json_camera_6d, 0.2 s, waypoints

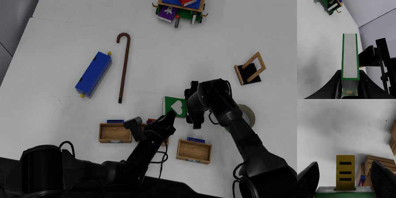R 135 34 873, -12 24 96, 1 97 -24, 58. L 64 50 827, 52 -69 51, 52 -22 -83, 18. Camera 944, 0 -38 -92
{"right": {"position": [0.135, 0.034, 0.873], "rotation": [0.992, 0.018, 0.123, 0.012, 0.971, -0.239], "gripper": 0.058}, "left": {"position": [0.064, 0.050, 0.827], "rotation": [-0.677, -0.695, -0.243, 0.518, -0.215, -0.828], "gripper": 0.018}}

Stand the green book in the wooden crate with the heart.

{"right": {"position": [0.135, 0.034, 0.873], "rotation": [0.992, 0.017, 0.122, 0.013, 0.971, -0.239], "gripper": 0.070}, "left": {"position": [0.064, 0.050, 0.827], "rotation": [-0.678, -0.695, -0.242, 0.517, -0.217, -0.828], "gripper": 0.000}}
